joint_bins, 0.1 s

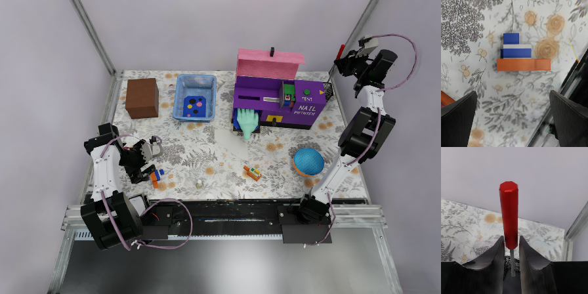R joints -27 120 100 9 -45 -7, 578 -473 258, 94 31 -13, 31 -95 0, 14. L joints 21 60 44 -71 29 87, 159 310 99, 21 -45 -87, -91 -41 -1, 82. Camera -193 41 940, 47 -2 -88, -1 -100 2

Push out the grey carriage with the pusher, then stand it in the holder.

128 130 123 133 129 127 0 128 128 128 128 128 128 223
